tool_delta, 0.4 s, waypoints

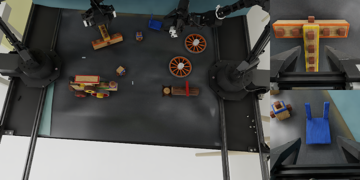R 159 764 584, -82 50 28, 32 -1 95, 65. L -152 731 523, 9 97 -22, -93 0 -36, 42. Camera 811, 1 96 27, 100 -1 0

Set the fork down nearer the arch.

R495500559501499500501 L500500500500500500501
